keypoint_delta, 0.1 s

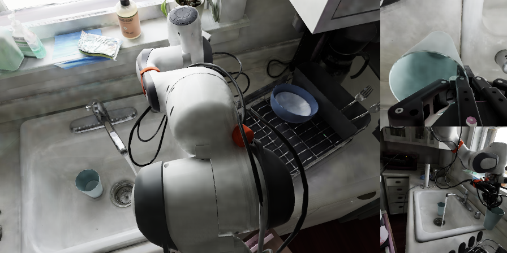R -1 801 614, 5 98 17, -97 9 -24, 4. Camera 993, 0 87 49, 100 0 0

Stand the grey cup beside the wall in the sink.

R469459425493501499502500501
